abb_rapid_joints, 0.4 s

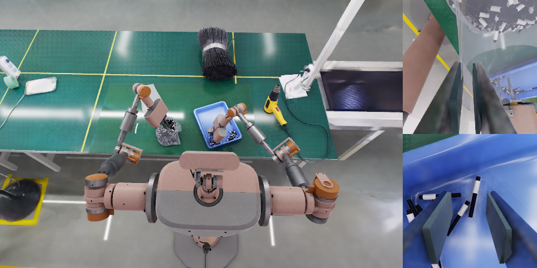R joints 148 -92 -138 -51 54 85 -56, 498 -24 31, -1 33 -94, 100 6 1, 28. L joints -127 -86 112 -87 -52 119 -112, 481 236 172, -26 -40 -88, 93 -36 -10, 8. Camera -189 6 1354, 47 3 -88, 3 -100 -1
T_ROB_R: MoveAbsJ [148.0,-92.3,-138.0,-50.8,54.0,85.4,-56.0], vmax, fine, tool0;
T_ROB_R: g_MoveTo 28.0;
T_ROB_L: MoveAbsJ [-126.8,-85.8,111.8,-87.3,-51.7,119.2,-111.9], vmax, fine, tool0;
T_ROB_L: g_MoveTo 7.7;

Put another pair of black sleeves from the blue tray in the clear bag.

T_ROB_R: MoveAbsJ [147.4,-92.6,-138.5,-48.7,54.2,83.7,-57.4], vmax, fine, tool0;
T_ROB_R: g_MoveTo 26.1;
T_ROB_L: g_MoveTo 3.1;
